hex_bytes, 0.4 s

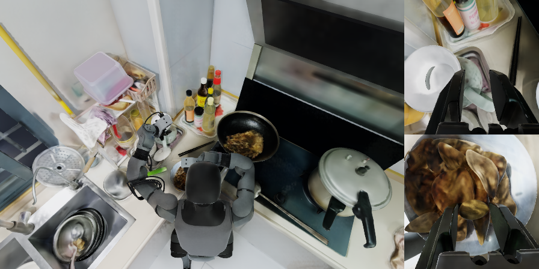R -28 949 413, -43 90 -1, 1 2 100, 34. L -147 812 583, 46 68 57, 59 24 -77, 27. Camera 999, 2 83 56, 100 -3 0

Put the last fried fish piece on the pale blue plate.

82E81F7897F77F78237D9800800800800800800A78
